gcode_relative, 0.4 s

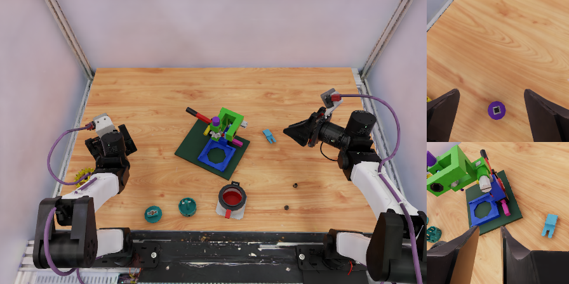R 323 -184 215, 61 78 -17, 68 -62 -40, 27. L 333 379 96, 78 45 -42, 50 -87 0, 76. Camera -172 22 954, 52 2 -86, 1 -100 -2

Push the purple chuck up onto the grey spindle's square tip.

T1 G91 G1 X0.0 Y0.0 Z0.0 A0.0 B0.0 C0.0 S28.3
T2 G91 G1 X-2.7 Y2.9 Z-15.6 A-0.3 B0.1 C0.5 S76.3
